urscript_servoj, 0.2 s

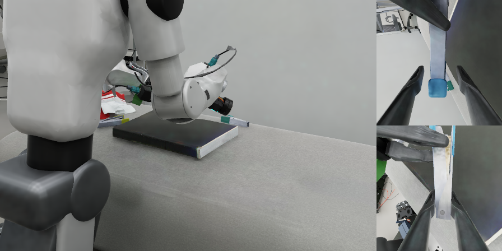R joints -19 -8 5 3 44 23 67, 289 -68 96, 33 69 -64, 53 -70 -49, 17. L joints -48 12 -54 34 65 -10 -30, 319 -30 99, 33 -82 -47, -18 44 -88, 39. Camera -714 -664 424, 82 48 -30, 51 -86 0
servoj([-0.3376, -0.1383, 0.0855, 0.0606, 0.7640, 0.4041, 1.1762]) # right
rq_move(149) # right
servoj([-0.8305, 0.2009, -0.9439, 0.5916, 1.1367, -0.1742, -0.5194]) # left
rq_move(13) # left

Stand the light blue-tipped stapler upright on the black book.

rq_move(188) # right
servoj([-0.8311, 0.2027, -0.9429, 0.5845, 1.1360, -0.1801, -0.5187]) # left
rq_move(90) # left
